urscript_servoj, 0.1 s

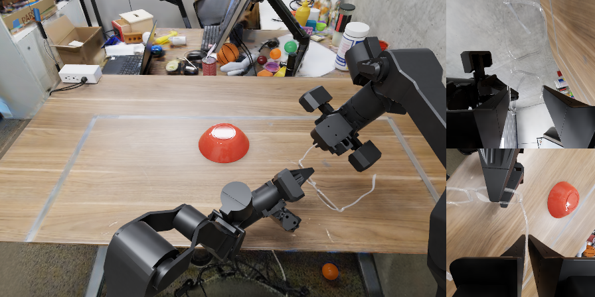R joints 5 120 125 -78 -15 -123, 454 -168 198, 26 29 -92, 71 59 39, 2. L joints -38 130 61 81 22 111, 404 -139 150, 50 -85 19, 45 7 -89, 39. Camera 21 38 641, 68 1 -73, 1 -100 0
servoj([0.0855, 2.0921, 2.1762, -1.3582, -0.2656, -2.1503]) # right
rq_move(249) # right
servoj([-0.6552, 2.2759, 1.0624, 1.4189, 0.3788, 1.9337]) # left
rq_move(138) # left

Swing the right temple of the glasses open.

servoj([0.0856, 2.0894, 2.1732, -1.3568, -0.2651, -2.1455]) # right
rq_move(255) # right
servoj([-0.6532, 2.2695, 1.0529, 1.4172, 0.3809, 1.9313]) # left
rq_move(71) # left
